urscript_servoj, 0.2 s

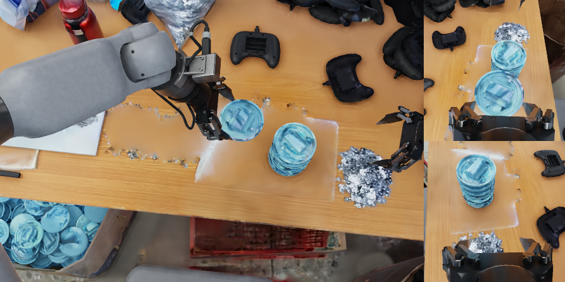R joints 77 24 -122 86 50 -5 -67, 471 -338 126, 9 46 -88, 99 -14 3, 87. L joints 108 70 -69 -93 -93 18 41, 479 -36 161, 1 -50 -87, -100 -3 1, 83. Camera 113 -35 1142, 31 3 -95, 11 -99 0
servoj([1.3408, 0.4196, -2.1375, 1.4964, 0.8708, -0.0795, -1.1752]) # right
rq_move(3) # right
servoj([1.8934, 1.2180, -1.2078, -1.6304, -1.6301, 0.3131, 0.7076]) # left
rq_move(15) # left

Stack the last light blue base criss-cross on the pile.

rq_move(0) # right
servoj([1.9276, 1.2735, -1.2301, -1.5503, -1.5835, 0.2679, 0.7918]) # left
rq_move(35) # left
